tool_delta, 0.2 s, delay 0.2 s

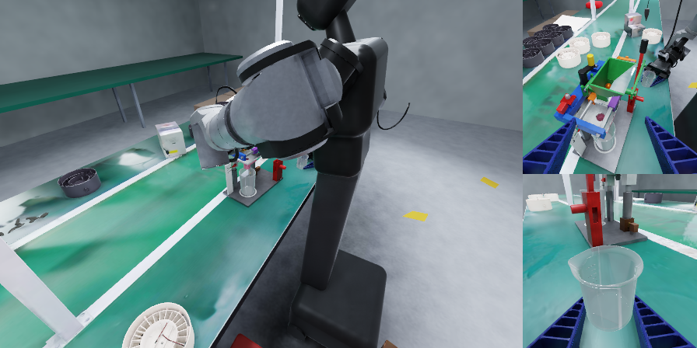R 206 630 1010, -85 18 -50, -51 1 86, 51. L -52 343 716, 23 38 90, 97 1 -25, 83. Camera 644, 0 56 83, 100 0 0

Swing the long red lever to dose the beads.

R498499499500499500517 L500500500500500500501
